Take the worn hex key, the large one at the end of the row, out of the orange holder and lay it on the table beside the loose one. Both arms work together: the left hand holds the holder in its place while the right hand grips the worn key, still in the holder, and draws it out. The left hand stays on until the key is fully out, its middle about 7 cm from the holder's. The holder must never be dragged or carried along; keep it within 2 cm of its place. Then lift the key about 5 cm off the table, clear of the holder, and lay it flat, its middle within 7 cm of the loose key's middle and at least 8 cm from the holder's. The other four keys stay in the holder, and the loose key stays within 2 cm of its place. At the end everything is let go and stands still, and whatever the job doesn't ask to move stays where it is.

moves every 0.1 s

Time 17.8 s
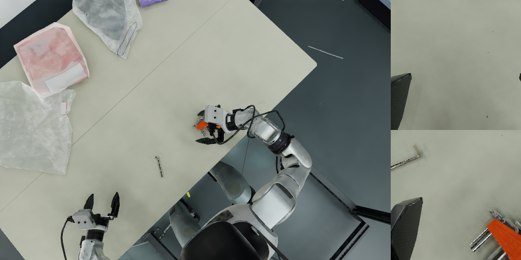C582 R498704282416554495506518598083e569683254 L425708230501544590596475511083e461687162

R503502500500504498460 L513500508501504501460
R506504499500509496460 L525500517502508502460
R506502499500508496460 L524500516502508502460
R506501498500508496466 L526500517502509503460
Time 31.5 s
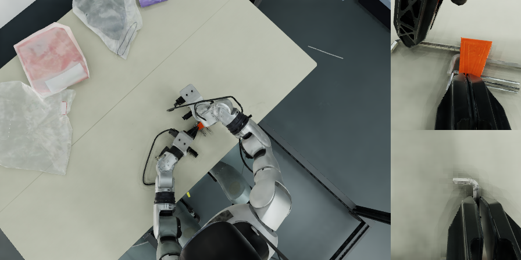C582 R495724303476591534579498561004e541682267 L499722285557533575579501439000e476693207

R498498501 L497507498
R499498501 L497507498
R499499501 L497507498
R499499501 L497507498
R499499501 L497507498
R498497504 L497507498
R496495506 L497507498
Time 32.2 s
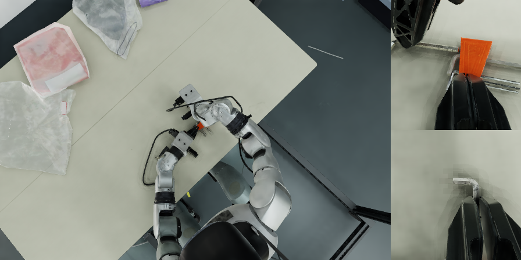C582 R495723303475591534579499561004e541682267 L499722285557532575579501439000e476693207

R493497512 L497506498
R492500517 L497507498
R495496517 L497507498
R499490514 L497507498
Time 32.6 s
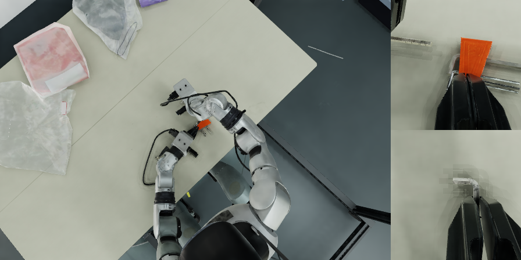C582 R490721307473590533579501562004e536677270 L499722285557532575579501439000e476693207

R500480506500496498497 L497506498
R498473501500491498497 L497507498
R493471495500487499497 L497507498
R489473491500485499497 L497506498
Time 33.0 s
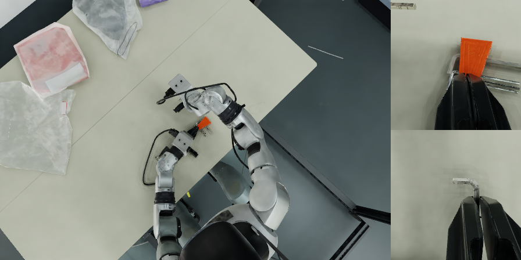C582 R487712307470591530572500570004e534672273 L499722285557532575579501439000e476693207

R493484493500490499497e501484507 L497507498
R499493497500495499497e504489505 L497507498
L497507498
L497507498
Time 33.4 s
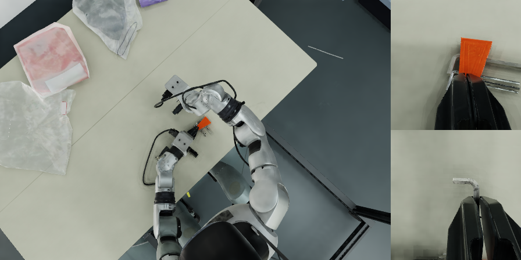C582 R486710305469591528567500575004e534669274 L499722285557532575579501439000e476693207

R500498502 L497507498
R501498502 L497506498
R501498502 L497507498
R500498501 L497507498
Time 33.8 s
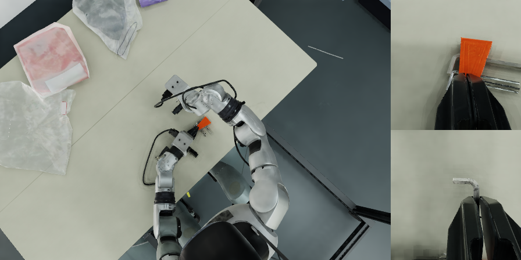C582 R486709306469591528566500575004e534669274 L499722285557532575579501439000e476693207

R500499501 L497507498
L497507498
L497507498
L497507498
R498501498 L499500500
R496502494 L501493502
R496501494 L501486502
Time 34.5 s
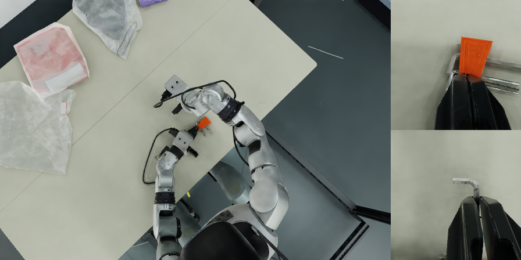C582 R486709305470591529567499574004e534669274 L499722285557536574580499440000e475693206

R496501495 L500481501
R494503492500500501497 L489481492501497500500
R491505486 L478481485502492500500
R490504485 L481483488503493500500
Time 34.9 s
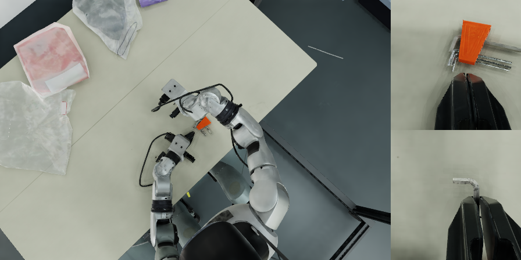C582 R484710302469590529567499574004e533672273 L495722280552541575583498444000e473695200

R489503482500500502497 L479480489504491500500
R487505477 L475479487503490499500
R484506472500500502497 L469480482502488499500
R485505472 L469478483503488500500
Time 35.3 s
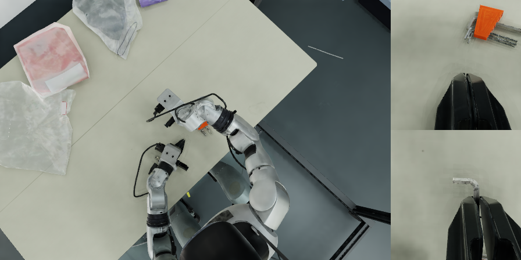C582 R480711295468590531567499574004e531677270 L486719273543544579589497454000e471697192

R487506471501500502497 L468479482503488500500
R488507471 L467480483503488500500
R488507470 L466480482503488500500
R488508470501499501497 L465481482502487501500
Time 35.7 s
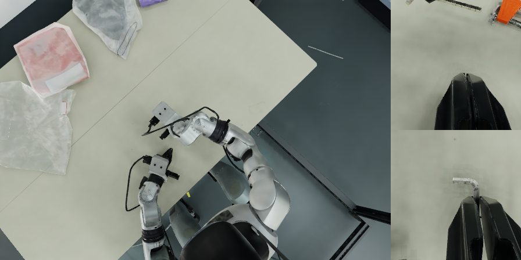C582 R476713286467589532568499574004e530682266 L476717265531546583594497467000e470698183

R489509469 L466481482502487501500
R491509470501500501497 L465482482502487501500
R491509471 L464483480502487501500
R492510472 L464484480502488501500
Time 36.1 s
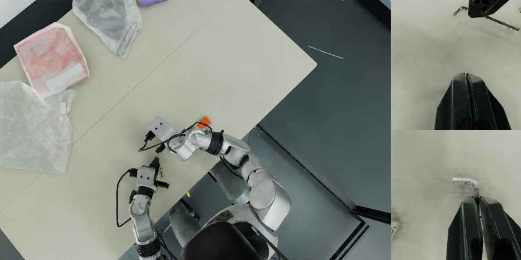C582 R472716276465588531568500574004e528687260 L464714257518548586598497481000e469697176

R492510475 L467484483503491501500
R493511478 L471485486503494501500
R494510481 L476486488503496501500
R495509485 L480487491503497501500
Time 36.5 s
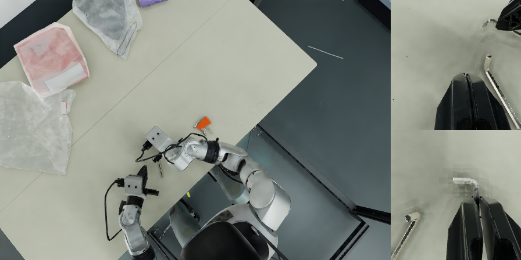C582 R470719270466588533568499573004e526689256 L456712251511549586599497488000e467695172

R496507487 L484488493504497501500
R496506489 L487490495504498501500
R497507490 L488491496504499501500
R497507491 L488491497503500502500
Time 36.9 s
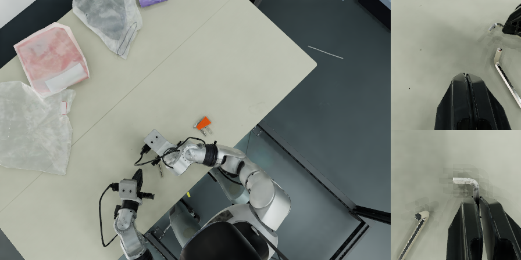C582 R469720268466588534568499573004e525690255 L452712248510549587599497490000e467694170

R498507492 L489491497503499501500
R498507492 L490491497503499501500
R498507492 L490490497504499501500
R499506493 L491491498503500502500
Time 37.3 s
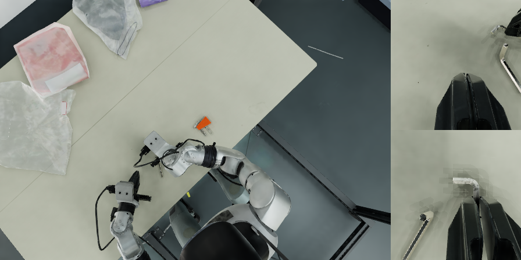C582 R468721267466588534568499573004e525690254 L450711247510549587599497490000e466694169

R500504494 L493492500503500502500
R500504494 L495492501503500501500
R500504494 L496491502504499501500
R500503495 L496491502504499502500
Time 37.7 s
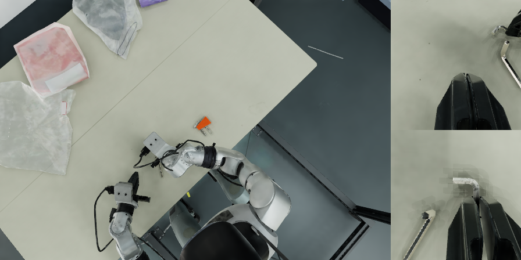C582 R468722267466588533568499573004e525690254 L449711246511549587599496490000e466693169

R500502496 L496491502504499502500
R500501498 L498493502503500501500
L498496501
L499498500
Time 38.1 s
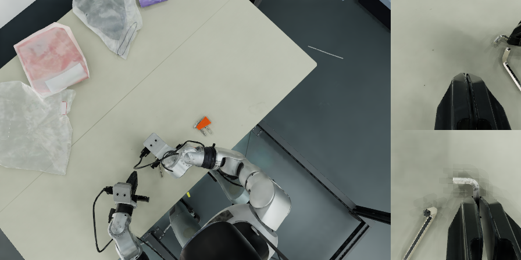C582 R468722266466588533568499573004e525691254 L449710247510547588599498490000e466693168

hold
hold
hold
hold
R500500500500500501514
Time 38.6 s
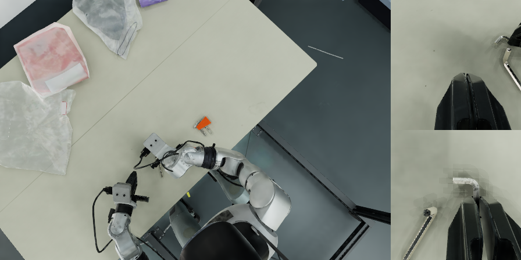C582 R468722266466588533568499573005e525691253 L449709247510547588599498490000e466693168

R500499500500500501514
R500493500502500502510
R500487501503500503500
R500479501507500507500
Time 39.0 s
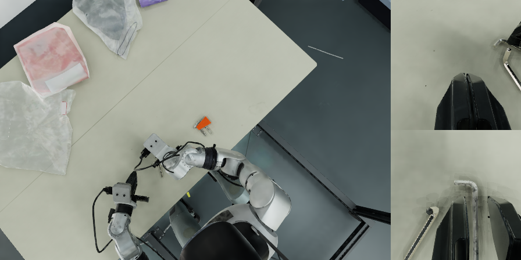C582 R468720266464586535568498574016e526691253 L449709247510547588599498490000e466693168

R499474501509500510500
R499481501507500508500
R500490502504500504500
R502498502
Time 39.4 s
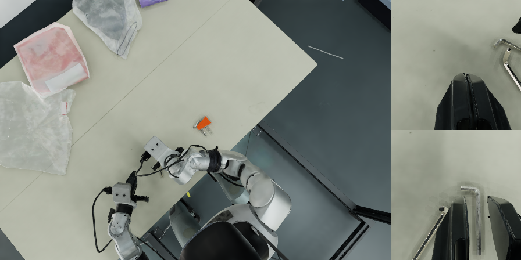C582 R467714265456581540567500574016e527692253 L449709247510547588599498490000e466693168

R502500502
R502500501
R501500501
hold
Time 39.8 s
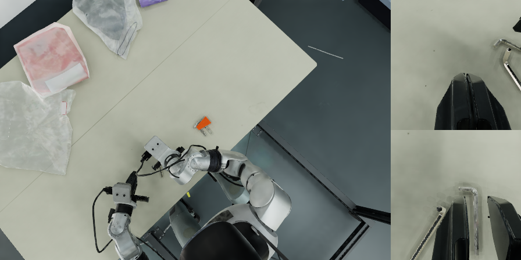C582 R467714266456580540567499574016e527692253 L449709247510547588599498490000e466693168

hold
hold
hold
hold
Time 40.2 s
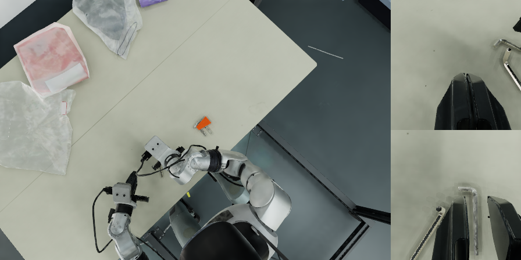C582 R468714266456580540567499574016e527692253 L449709247510547588599498490000e466693168

hold
hold
hold
hold
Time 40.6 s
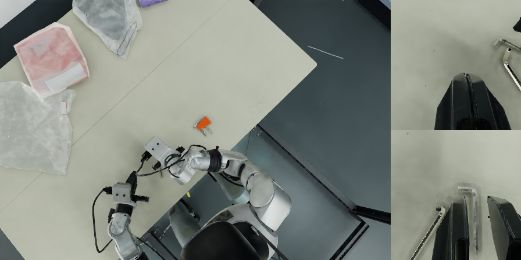C582 R468714266456580540567499574016e527692253 L449709247510547588599498490000e466693168

hold
hold
hold
hold
